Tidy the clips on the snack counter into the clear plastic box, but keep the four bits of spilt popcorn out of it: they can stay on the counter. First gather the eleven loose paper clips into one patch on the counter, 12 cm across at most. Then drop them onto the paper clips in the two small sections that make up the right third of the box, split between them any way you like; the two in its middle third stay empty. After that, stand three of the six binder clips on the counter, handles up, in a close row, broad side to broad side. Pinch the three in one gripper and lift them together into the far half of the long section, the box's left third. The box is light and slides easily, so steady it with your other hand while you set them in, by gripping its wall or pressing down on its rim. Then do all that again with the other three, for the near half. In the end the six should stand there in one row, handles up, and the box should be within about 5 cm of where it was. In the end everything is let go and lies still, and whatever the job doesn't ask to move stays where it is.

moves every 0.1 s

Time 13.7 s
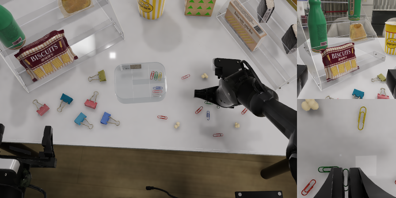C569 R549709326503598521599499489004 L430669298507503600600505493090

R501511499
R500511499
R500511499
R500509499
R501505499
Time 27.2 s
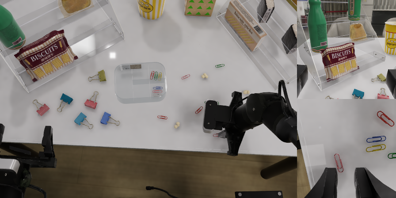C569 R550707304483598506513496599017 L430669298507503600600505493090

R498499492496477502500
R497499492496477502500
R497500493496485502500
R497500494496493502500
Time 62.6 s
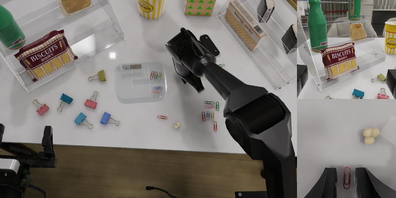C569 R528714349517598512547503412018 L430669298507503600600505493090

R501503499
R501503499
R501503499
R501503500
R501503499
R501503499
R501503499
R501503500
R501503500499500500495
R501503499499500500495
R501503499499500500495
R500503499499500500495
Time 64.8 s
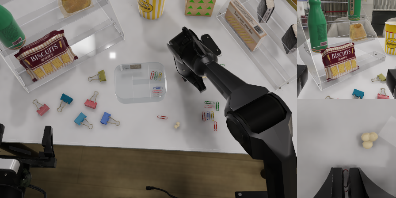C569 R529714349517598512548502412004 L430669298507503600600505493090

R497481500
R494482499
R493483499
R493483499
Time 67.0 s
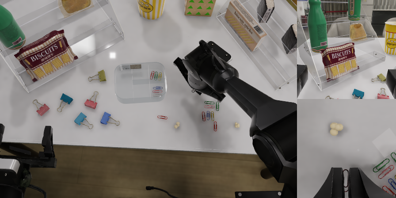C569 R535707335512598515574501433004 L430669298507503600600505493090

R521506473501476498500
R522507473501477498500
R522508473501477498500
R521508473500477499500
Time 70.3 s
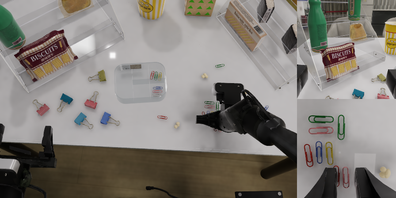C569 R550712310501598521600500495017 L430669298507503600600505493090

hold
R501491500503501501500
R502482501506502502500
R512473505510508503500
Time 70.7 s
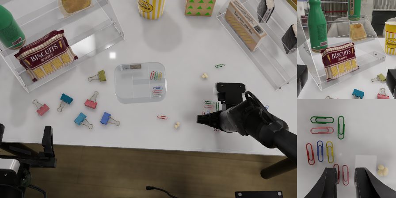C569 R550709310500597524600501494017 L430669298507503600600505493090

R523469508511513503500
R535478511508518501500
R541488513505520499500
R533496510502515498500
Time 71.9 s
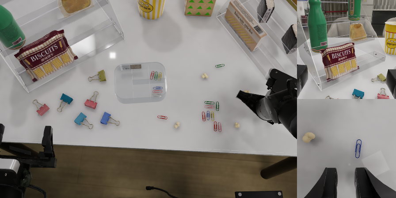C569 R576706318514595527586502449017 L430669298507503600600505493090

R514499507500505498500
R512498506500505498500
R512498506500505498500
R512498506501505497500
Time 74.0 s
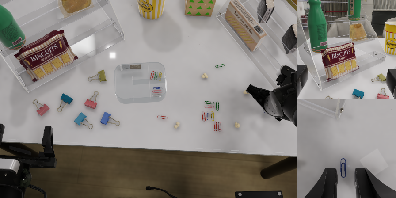C569 R584709321520595524580499439017 L430669298507503600600505493090

R502517510502498502500
R500514507502499502500
R499511505
R499509502
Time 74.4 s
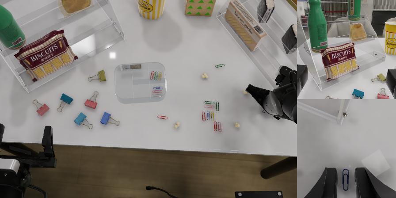C569 R585713323518595525580500440017 L430669298507503600600505493090

R499508500
R498506499501499501495
R498504499500500501495
R499504498500500501495
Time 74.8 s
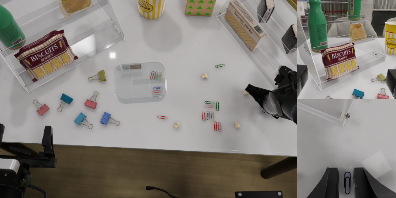C569 R585714324518595526580501441013 L430669298507503600600505493090

R499505497499500501495
R499504497499500501495
R499504496499500501495
R499505496499500501495
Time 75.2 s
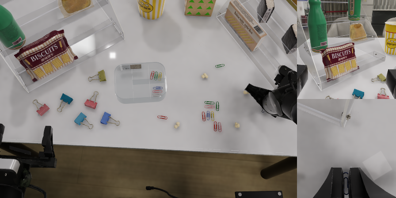C569 R585714324518595527580502441004 L430669298507503600600505493090

R499504496499500501495
R499504496
R500504496
R500504496
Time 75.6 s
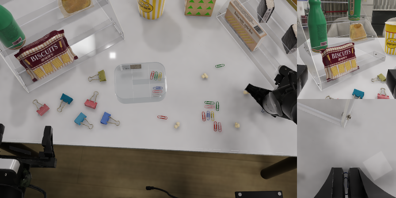C569 R585714324518595527581502441003 L430669298507503600600505493090

R500493496499500500508
R500481496
R500483496
R499485500
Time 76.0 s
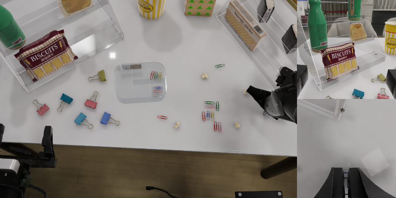C569 R585712321518596524580500441003 L430669298507503600600505493090

R499489505
R499490507
R499490507
R499490507
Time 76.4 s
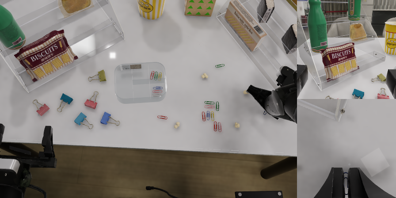C569 R585711322518595524580500441003 L430669298507503600600505493090

R499492505
R499496503
R499498501
hold
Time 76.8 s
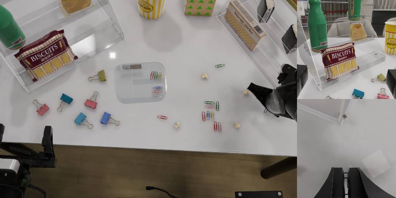C569 R585709323518595526580501440003 L430669298507503600600505493090

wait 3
R493497498499497500500
R486494496499494500500
R473493491498488500500
R464495488497484501500
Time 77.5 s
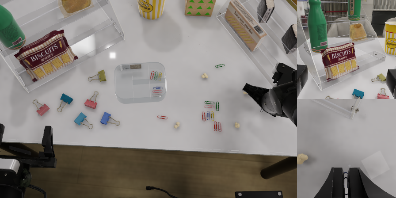C569 R580707322515595527585501447003 L430669298507503600600505493090

R468498488496485501500
R467501484495486500500
R464502482495486500500
R462503481496486500500
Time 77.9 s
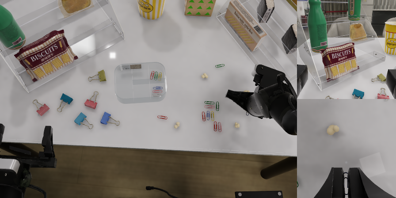C569 R568705319510596526593501462003 L430669298507503600600505493090

R461503481496485500500
R460503480495485500500
R462503481495485499500
R466506482495486499500
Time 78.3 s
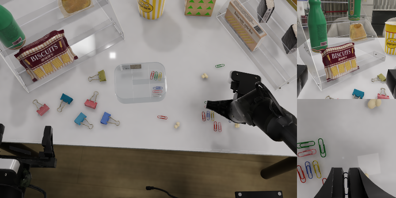C569 R555705314505597524598500479003 L430669298507503600600505493090

R472508486496488499500
R477509490497490500500
R481509492497491500500
R485509493497493500500
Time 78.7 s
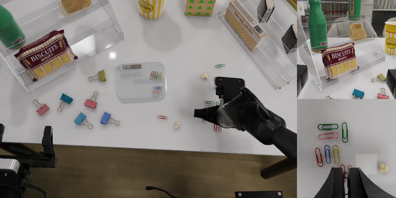C569 R547706311503597522600499490003 L430669298507503600600505493090

R490508496498495500500
R493509498499497500500
R495511499499497500500
R495513499499497500500
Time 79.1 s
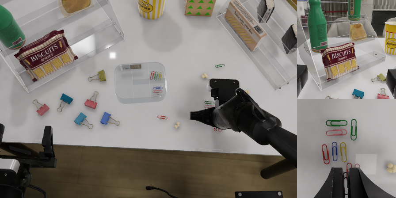C569 R545707311502598522600500493003 L430669298507503600600505493090

R495514498499496500500
R496515496498496499500
R497514496498497499500
R499511496
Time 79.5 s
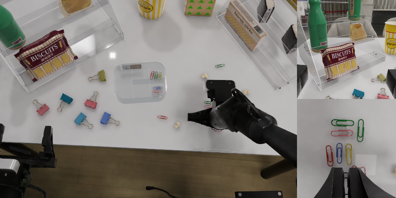C569 R544710311501598521600500496003 L430669298507503600600505493090

R500509496
R501508496
R501508496
R501507496
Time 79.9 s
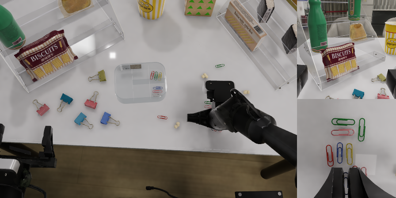C569 R544710311501598521600500497003 L430669298507503600600505493090

R501506497
R500503498
hold
hold
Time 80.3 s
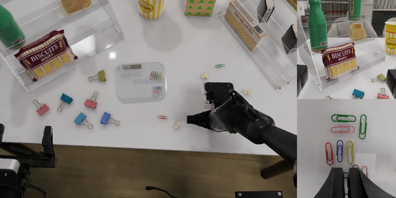C569 R544712310501598520600500497003 L430669298507503600600505493090

hold
hold
R501500500500500500516
R501500500500500500516
R500500500500500500509
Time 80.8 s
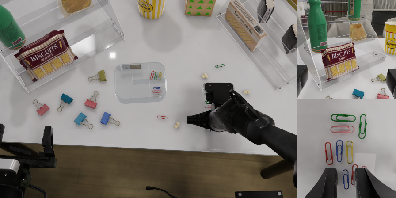C569 R544712310501598520600499498017 L430669298507503600600505493090

hold
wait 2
R498495501500496500500
R496490501500492500500
R493488501500485500500
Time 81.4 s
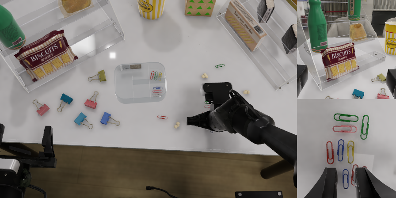C569 R543711310501598520600499504018 L430669298507503600600505493090

R490486501500481500500
R487487502500478501500
R485488502500477501500
R481489502501476501500
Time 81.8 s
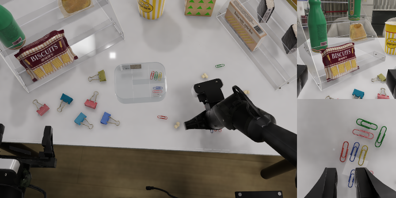C569 R540709311496598519596499529018 L430669298507503600600505493090

R479489502501476501500
R476490502500476501500
R475492502499476500500
R474493502499476500500
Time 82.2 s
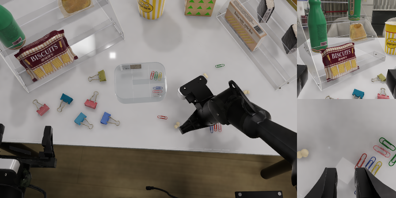C569 R535707312491598519586498551018 L430669298507503600600505493090

R473494501499476501500
R473494501499477501500
R473494501499477501500
R473493501499477501500
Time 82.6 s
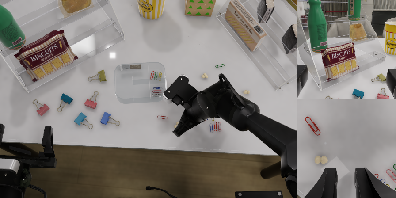C569 R526706314487598515566497575018 L430669298507503600600505493090

R473493500499476501500
R472492500499476502500
R472492500499476502500
R473492499499476502500
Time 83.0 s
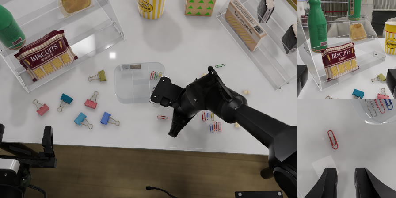C569 R520706315484598511546498589018 L430669298507503600600505493090

R475491499499478502500
R482492498499484502500
R484492498499485502500
R485492497499485502500
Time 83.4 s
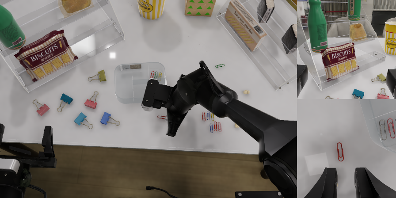C569 R514706316483598507523497597018 L430669298507503600600505493090

R485491497498486502500
R488491496498491502500
R491491496498496503500
R494491496498499503500
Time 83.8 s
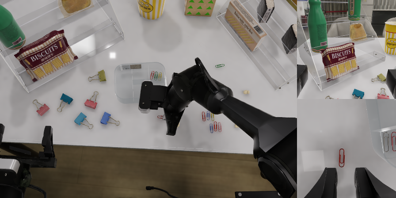C569 R512706316483598505513498599018 L430669298507503600600505493090

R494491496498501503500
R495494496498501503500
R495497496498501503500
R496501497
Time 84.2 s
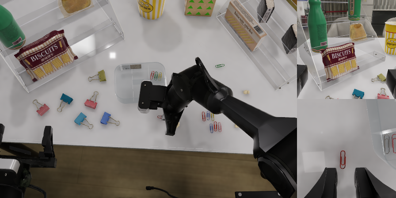C569 R511706316482598504512498599018 L430669298507503600600505493090

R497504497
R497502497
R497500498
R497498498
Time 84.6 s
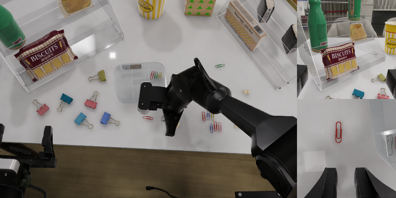C569 R511707316482598503512499599018 L430669298507503600600505493090

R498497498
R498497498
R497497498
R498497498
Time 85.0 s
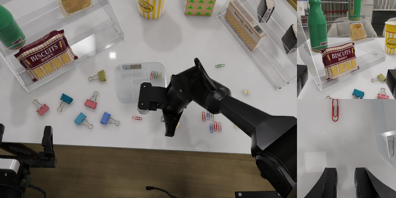C569 R511707316481598503512500599018 L430669298507503600600505493090

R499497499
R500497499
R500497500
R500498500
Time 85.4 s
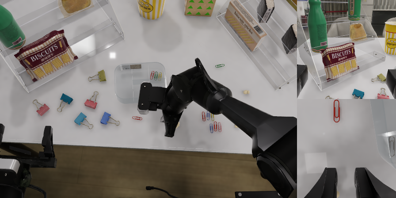C569 R511707315480598502513500599018 L430669298507503600600505493090

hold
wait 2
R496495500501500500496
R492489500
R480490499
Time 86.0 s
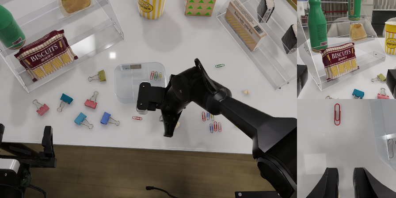C569 R509705315479598504513499599015 L430669298507503600600505493090

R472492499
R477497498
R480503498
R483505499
